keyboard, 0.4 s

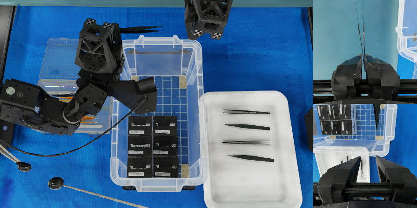R 60 483 295, -21 96 -19, 2 20 98, 27. L -80 508 305, 29 30 91, -4 95 -30, 3. Camera 766, -1 95 30, 100 1 0

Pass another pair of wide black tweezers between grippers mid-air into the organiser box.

R> d35 f22 s34 i2 e1 L> a38 f7 s23 k11 x3
